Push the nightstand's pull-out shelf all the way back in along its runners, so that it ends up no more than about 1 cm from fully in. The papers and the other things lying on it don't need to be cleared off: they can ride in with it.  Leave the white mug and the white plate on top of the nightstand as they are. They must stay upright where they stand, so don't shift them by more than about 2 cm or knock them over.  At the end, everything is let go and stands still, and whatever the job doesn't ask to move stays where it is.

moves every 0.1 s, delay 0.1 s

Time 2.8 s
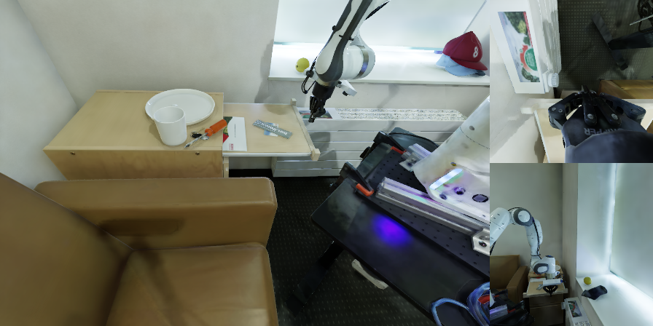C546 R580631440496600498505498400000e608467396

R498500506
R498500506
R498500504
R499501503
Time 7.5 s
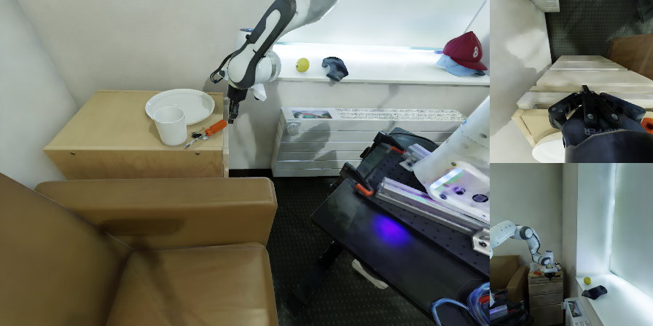C546 R494634437484599499505500400000e574494386

R493498498
R493498498
R502498499
R510497499
R525492500500500501522
R539487501500500501522
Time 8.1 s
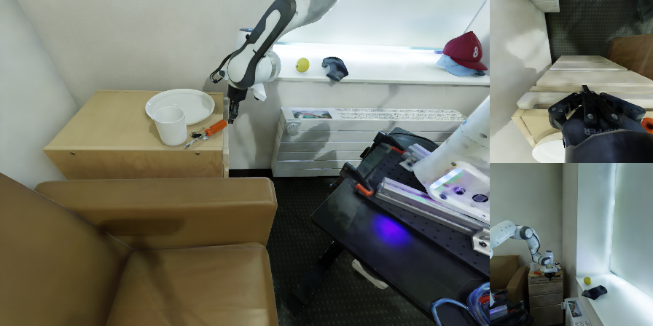C546 R495634437484599499505500400008e575492386

R554475501500500501540
R565464500499499501532
R564455497499498501540
R559450493499498500536
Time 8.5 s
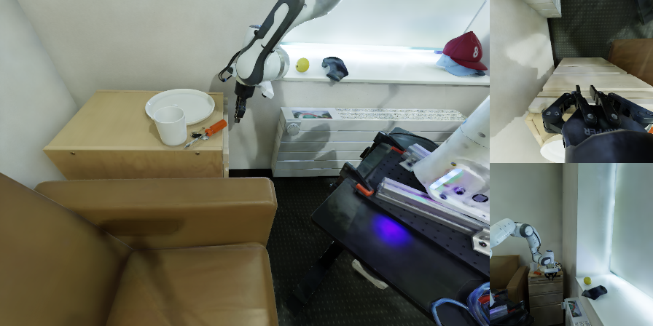C546 R505628441483598500503500400043e580485387

R549453489499498500540
R541459487499497500540
R535469485499497500532
R532476487499497499523
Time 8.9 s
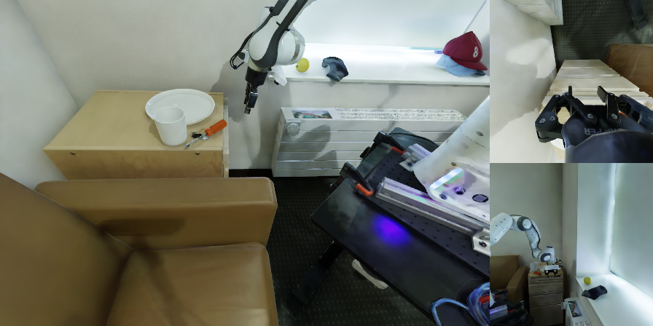C546 R511617441482598500503501400078e586475387

R529483488499498499514
R526487490498498499506
R524490491
R523491492
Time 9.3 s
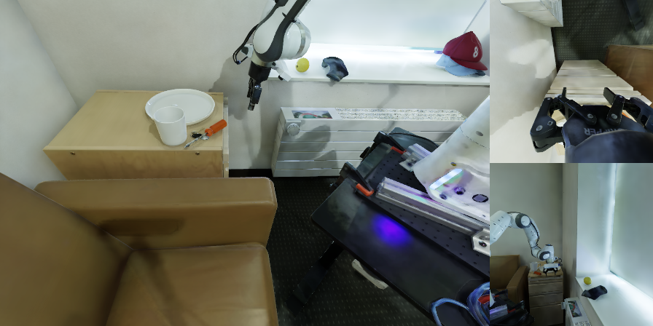C546 R513615440482598500503501400088e588472385

R522493492498498499500
R522493491498498499500
R521494491498497499500
R521494491498497499500
R521494491498498499500
R521494492
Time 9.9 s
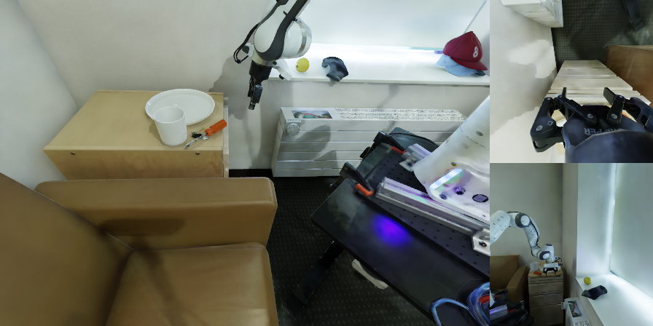C546 R514614440482598500504501400088e589470385

R520495492
R516498492
R510501492
R504503494
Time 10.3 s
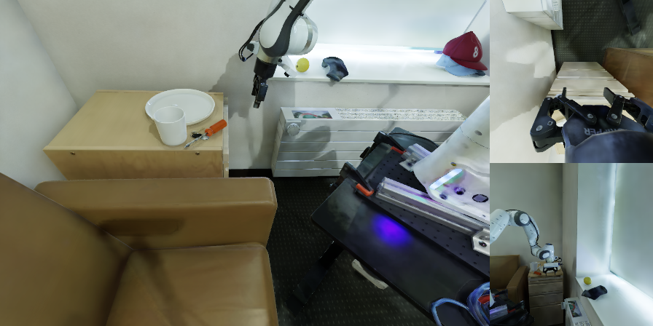C546 R519612438483599499505500400088e591468385

R500503496
R498502499
R498502502
R498501503
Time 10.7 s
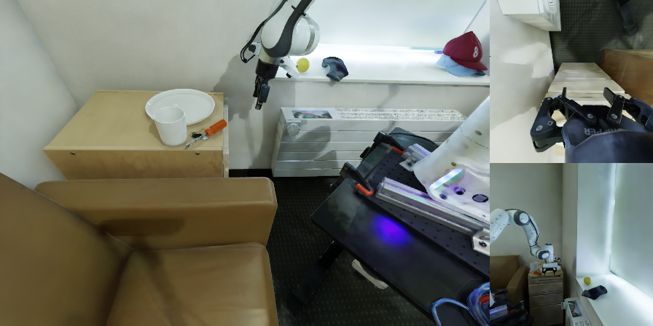C546 R519612437483599498505499400088e591467385

R498501503
R498501503
R498501503
R498501503
R498501503
R498502503
R498502502
R499502501
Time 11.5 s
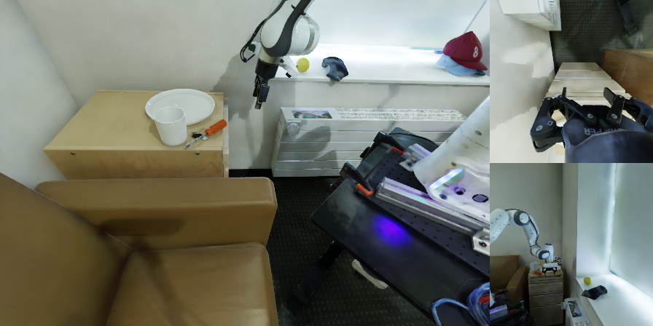C546 R519612438483599498505499400088e591467385

R499503501
R499503500
R499503500
R499502500
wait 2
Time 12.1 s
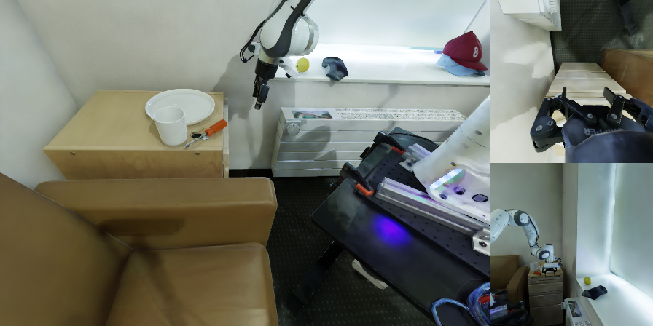C546 R518613438483599498505499400088e591468385

hold
hold
hold
hold
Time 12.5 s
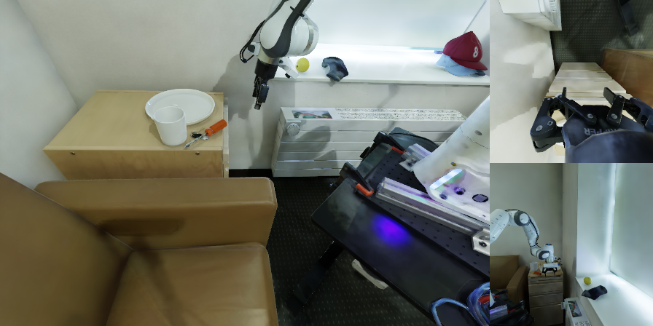C546 R518613438483599498505499400088e591468385

hold
hold
hold
hold
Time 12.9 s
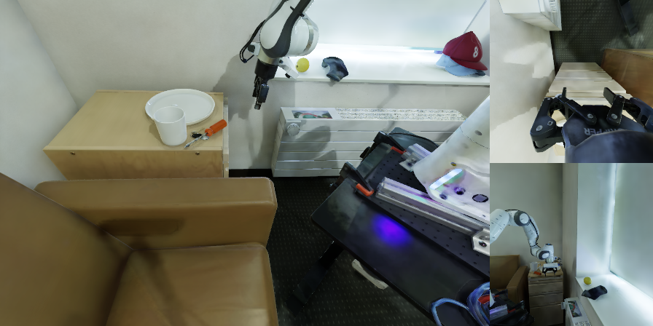C546 R518613438483599498505499400088e591468385

hold
hold
hold
hold
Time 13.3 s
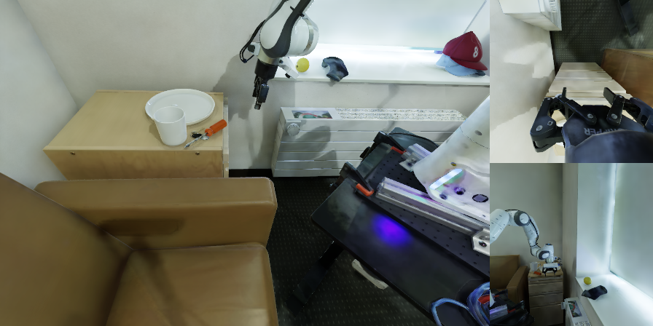C546 R518613438483599498505499400088e591468385

done
